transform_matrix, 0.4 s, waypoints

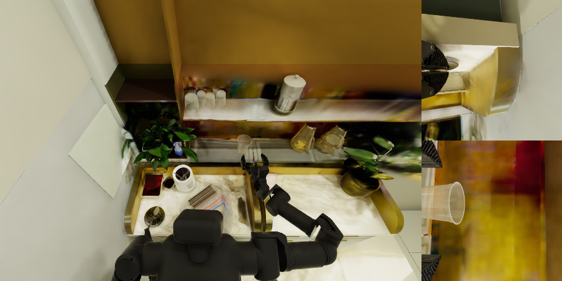R 569 -295 312, 100 9 1, 9 -100 0, 105. L 204 345 30, 88 46 -12, 16 -5 99, 2. Camera -99 -36 1255, 63 -1 -77, -1 -100 0
right matrix: -0.005 0.085 0.996 0.569 -0.001 -0.996 0.085 -0.295 1.000 -0.001 0.005 0.312; gripper: 0.105
left matrix: -0.453 0.160 0.877 0.204 0.884 -0.048 0.465 0.345 0.116 0.986 -0.120 0.030; gripper: 0.002

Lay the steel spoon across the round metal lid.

right matrix: -0.006 0.085 0.996 0.569 -0.002 -0.996 0.085 -0.295 1.000 -0.001 0.006 0.312
left matrix: -0.457 0.384 0.802 0.209 0.883 0.091 0.460 0.346 0.104 0.919 -0.381 0.028; gripper: 0.021
